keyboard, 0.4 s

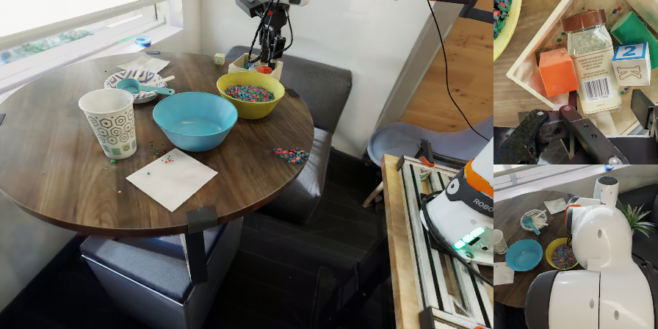R 96 302 816, 0 100 0, -30 0 95, 59. Camera 365, 7 67 74, 99 -10 0

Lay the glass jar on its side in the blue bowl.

> f14 x1
